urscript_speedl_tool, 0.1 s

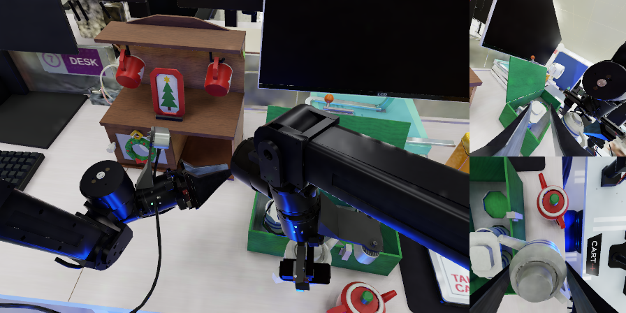R 115 476 239, 26 96 -5, -19 0 -98, 72. L -21 417 360, 93 -12 34, 24 -52 -82, 31. Camera 607, 0 72 69, 100 0 0

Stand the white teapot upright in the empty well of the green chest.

speedl(in_tool([0.054, -0.037, -0.053, 0.03, -0.01, -0.34]), a=5) # right
rq_move(77) # right
speedl(in_tool([-0.083, 0.036, 0.015, 0.03, -0.11, 0.21]), a=5) # left
rq_move(163) # left
